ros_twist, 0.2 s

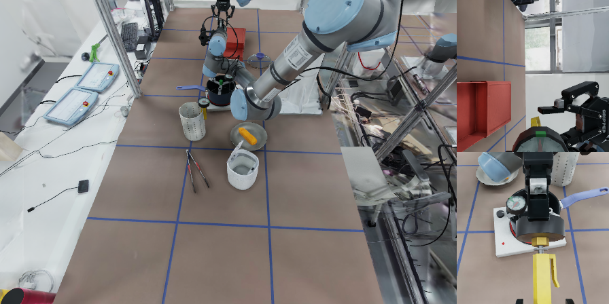R 460 -282 320, 2 54 -84, 100 -2 1, 45. L 457 -185 331, -2 -97 -26, -2 -26 97, 56. Camera 369 1119 1017, 3 -57 -82, -100 -4 0

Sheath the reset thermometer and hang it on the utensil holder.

right_twist: {linear: {x: -0.002, y: -0.038, z: 0.056}, angular: {x: 0.00, y: 0.00, z: 0.00}}
right_gripper: {position: 0.045}
left_twist: {linear: {x: -0.005, y: -0.004, z: -0.005}, angular: {x: 0.00, y: 0.00, z: 0.00}}
left_gripper: {position: 0.017}
